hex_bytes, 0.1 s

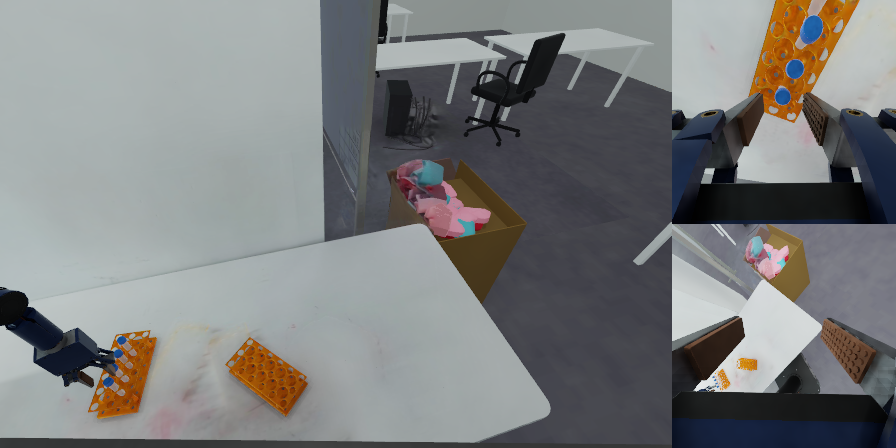R 502 261 228, -1 82 57, 79 36 -50, 75. L -590 833 327, 1 100 2, 84 -2 54, 41. Base. Camera 972, 0 68 73, 100 0 0

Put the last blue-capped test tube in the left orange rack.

80080080080080080000080D7F87E480080080071C800800800
